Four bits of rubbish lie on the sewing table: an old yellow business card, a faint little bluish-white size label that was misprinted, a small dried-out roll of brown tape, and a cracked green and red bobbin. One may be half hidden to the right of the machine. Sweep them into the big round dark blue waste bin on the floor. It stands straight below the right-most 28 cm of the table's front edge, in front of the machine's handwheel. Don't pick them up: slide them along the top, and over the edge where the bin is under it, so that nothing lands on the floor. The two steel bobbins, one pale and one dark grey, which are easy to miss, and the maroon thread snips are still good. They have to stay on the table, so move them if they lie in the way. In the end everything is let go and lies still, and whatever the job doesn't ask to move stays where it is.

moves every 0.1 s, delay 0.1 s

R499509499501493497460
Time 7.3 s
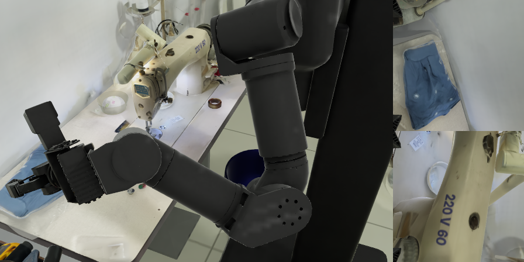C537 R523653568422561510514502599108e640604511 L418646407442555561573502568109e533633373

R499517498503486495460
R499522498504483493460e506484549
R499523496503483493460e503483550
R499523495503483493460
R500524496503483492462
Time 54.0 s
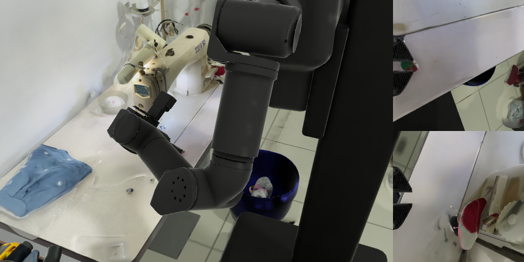C537 R547688580445584500499499600015e642583544 L490698487545575549574500432013e509637385

R486502474499488500500 L519498513500493499500
R483502471500486500500 L516499516501490500500
R485501474500488500500 L516499514501492499500
R485501474500488500500 L515499515500493499500
R483502471500486500500 L512498519500492500500
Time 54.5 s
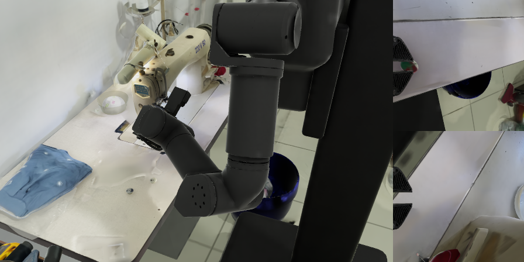C537 R540689569446584490480499598015e639583551 L496699493538575554582500443013e517640386

R484501475499488500500 L513497517501494499500
R484501475500487500500 L511498516501496499500
R482501472500485500500 L510499518500496500500
R484500474500488500500 L510499517
R484501476500488500500 L505486506
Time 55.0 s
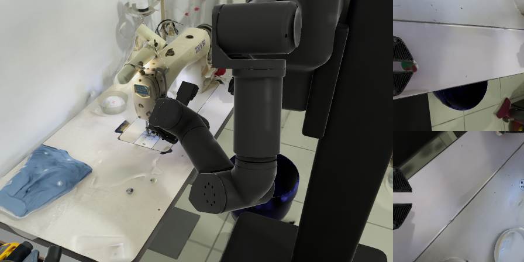C537 R532689556451584477458500591015e632583562 L501698501533575558587500451013e523642391

R482501471500486500500 L498475497
R484500476500488500500 L496476496
R484500476500488500500 L492483485
R483501474501486500500 L488485473
R484500476501487501500 L487488473
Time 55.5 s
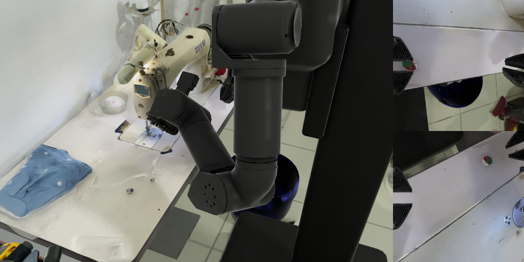C537 R523690541458584466437500577015e618584575 L499689496533574558587500451013e523641387

R484500475500487500500 L488488474
R483501472500486500500 L488487471
R483500479501487501500 L488488473
R485501482502487500500 L488488473
R479499478501487501500 L488488473
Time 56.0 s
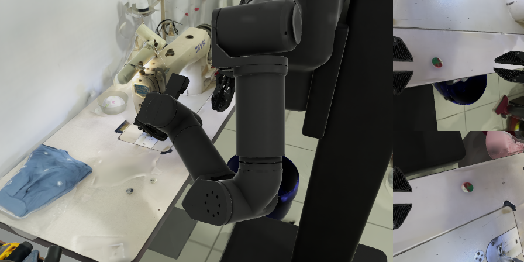C537 R518691530469585458420501560015e602586585 L494683483533574558587500451013e522636377

R474495472498490503500 L488489474
R483497486499495502500 L493493485
R488499489500496501500 L495494488
R490500490501494501500 L496494487
R490499487500494501500 L494494487
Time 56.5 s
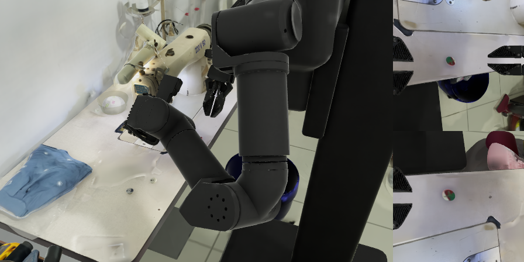C537 R510690521474584453413500549015e601601579 L490679475533574558587500451013e522632371

R492500491500496500500 L496495489
R493500493500497500500 L497496491
R494500494500498501500 L497497493
R495501495500498501500 L498497495
R496501496 L498497495
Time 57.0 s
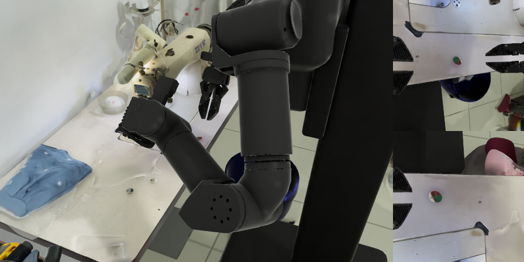C537 R508690517476584451410500544015e598607578 L488677471533575558587500451013e523630368

R496501496500498500500 L499497495
R496501496 L498497495
R496501497500498500500 L499497495
R497500498 L499498497
R498500500
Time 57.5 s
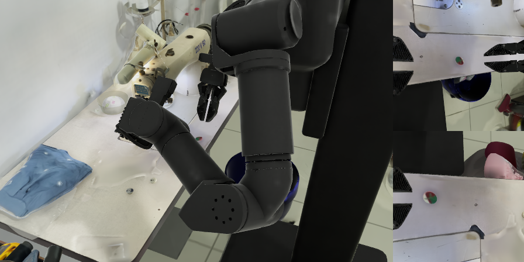C537 R506690515478584450409500541015e596610577 L487677469533575558587500451013e523629367

hold
hold
R494503486
R489506473
R486505461
R490503473
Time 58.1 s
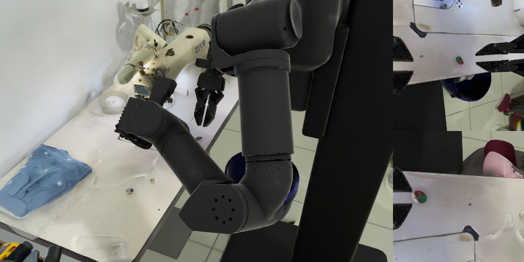C537 R504692509478584451409500541015e594615574 L487676469533575558587500451013e523629367

R491507475
R489514474
R492511476
R497508490
R500509503
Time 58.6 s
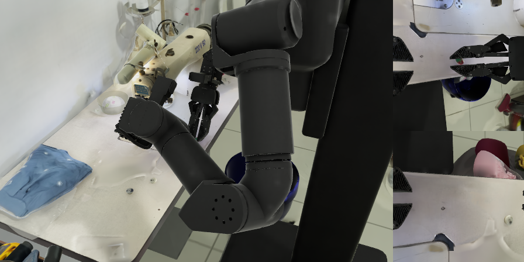C537 R499697497478584450409500540015e588624567 L487676469533575558587500451013e523629367

R505506516
R510503527
R512502536
R514502537
R510502528
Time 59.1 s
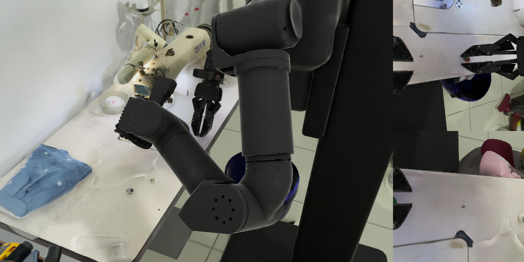C537 R503698509478583449408500540015e593618572 L487676469533575558587500451013e523629367

R511502528
R514501530
R513503531
R513502530
R514501532
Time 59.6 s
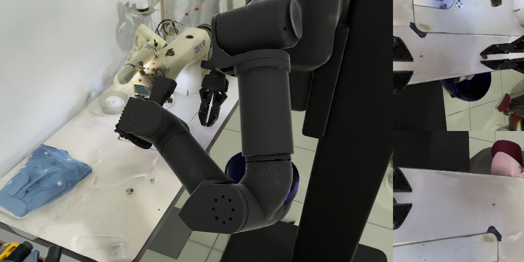C537 R509698521478583449408500540015e599607577 L487676469533575558587500451013e523629367

R513502531
R513502530
R515501532
R513502531
R514502531501502499500
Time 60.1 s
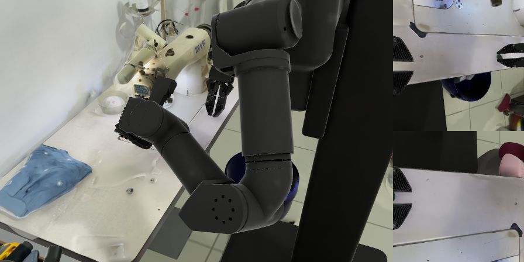C537 R515698536478584450408500540015e601595582 L487676469533575558587500451013e523629367

R514501532500503500500
R514503530501503499500
R515503529501504499500
R516501532500506500500
R516502530501505499500
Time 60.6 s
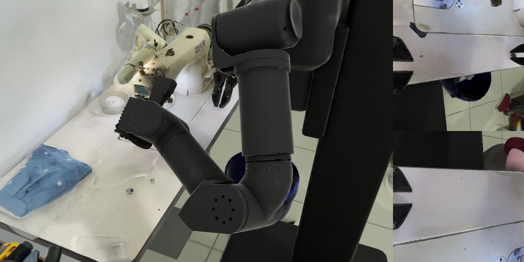C537 R521697551473583451412499547015e599582586 L487676469533575558587500451013e523629367

R518504529501506498500
R518502530500508499500
R519504529501506498500
R520503528501507498500
R518502530501510499500
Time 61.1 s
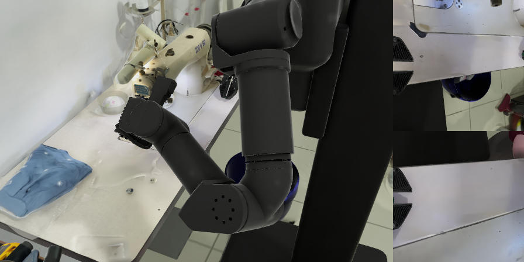C537 R528697564467583455419499558015e593571590 L487676469533575558587500451013e523629367

R519503528501509498500
R519502527500507498500
R520501531500507499500
R517502528501506499500
R519502526501504499500
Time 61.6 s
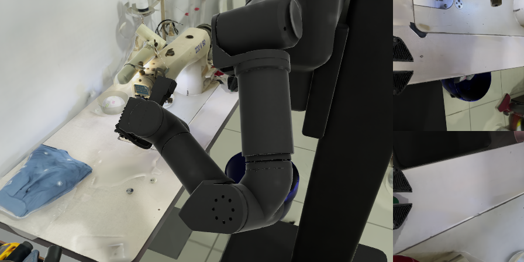C537 R536698578462584460427500568015e591567590 L487676469533575558587500451013e523629367

R521501528
R518502522501502499500
R517502519500504499500
R520501521500505500500
R525502524501506499500
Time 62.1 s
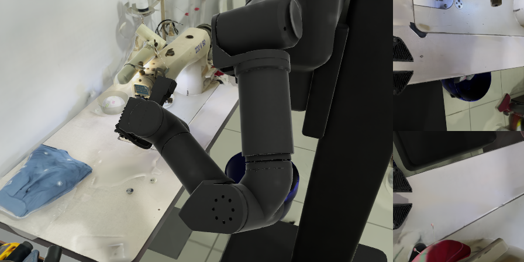C537 R544698589460584462431499572015e592569590 L487676469533575558587500451013e523629367

R525502521500505499500
R524502520
R525502520
R526499516
R525496513
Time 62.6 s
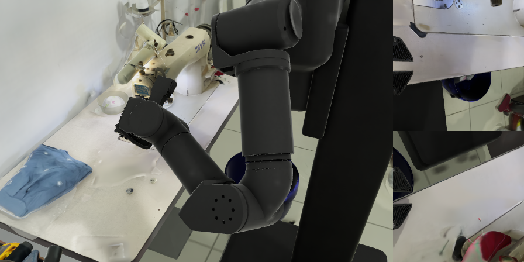C537 R556697599459584464434499575015e594571589 L487676469533575558587500451013e523629367

R518497507
R510483498
R504467489
R506476492
R507493495
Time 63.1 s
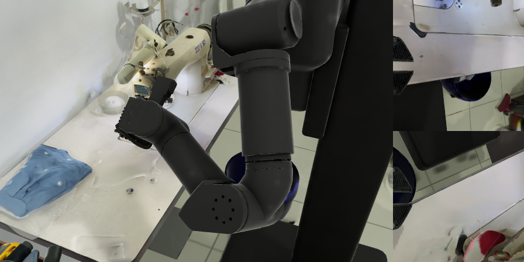C537 R560689598458584465434499575015e590566590 L487676469533575558587500451013e523629367

R503501498
hold
hold
hold
hold
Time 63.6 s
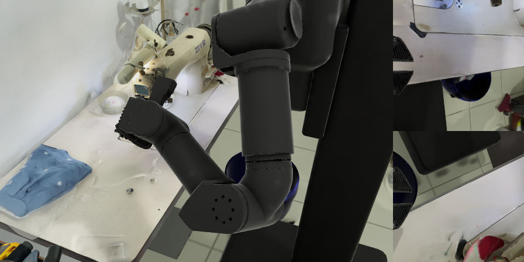C537 R561688597459584464434500575015e588563591 L487676469533575558587500451013e523629367

hold
R506499500501507499540 L494498487500500500540
R512498499502514497540 L489495473500500500540
R514499496500509496540 L489498478499499500540
R513499495500508497540 L489498477499499500540
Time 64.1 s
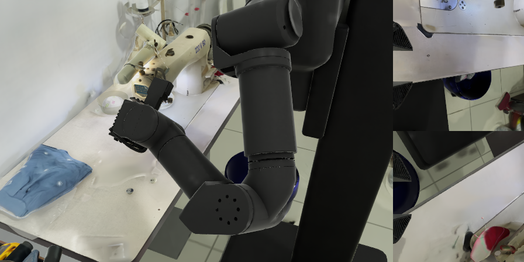C537 R564688597457585470444500583053e586561591 L484675462533575558587500451052e524626364

R513498498501513497540 L488495472500499499540
R512499496500509497540 L489498477499499500540
R512498497501509497530 L491494479500499500531
R512497499502513497518 L490488476500500500518
R517492496501515496508 L487483474499499500508
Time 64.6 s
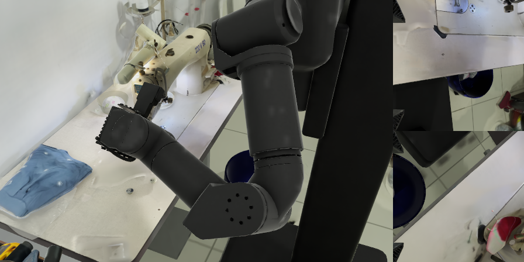C537 R568687598455588482462499592107e583557591 L480670451533574559587500450107e525622359

R517489496501514496500 L490480481
R511492497500508497500 L494486489e496486488
R510478496500507497500 L496480493e493483487
R511461497501509497500 L498471493
R509472499501505497500 L498479496
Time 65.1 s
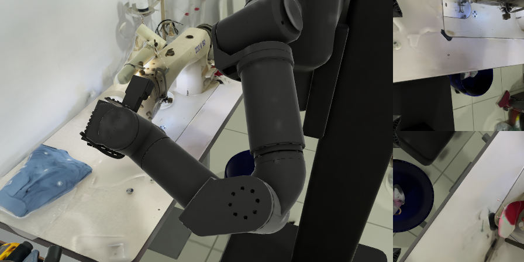C537 R573679596457590490478500598109e578551590 L477661445534574559587499451109e524617355

R504491500 L498493499
hold
hold
hold
hold
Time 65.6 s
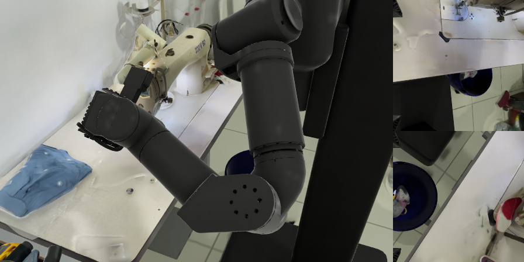C537 R575675596458591492481500598109e574547589 L476657445533574558587500451109e523616354

hold
hold
hold
hold
hold
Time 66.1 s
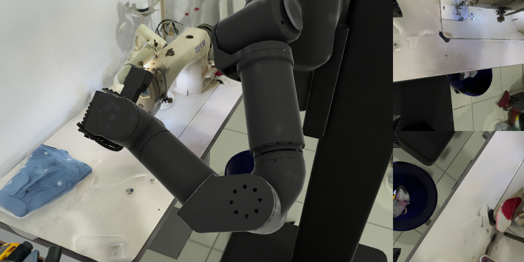C537 R575674596458591492481500598109e574547589 L477657445533574558587500451109e523616354

hold
hold
hold
hold
hold
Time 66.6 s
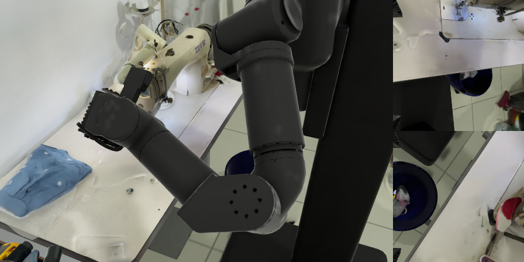C537 R575674596458591492481500598109e574547589 L476657445533574558587500451109e523616354

done
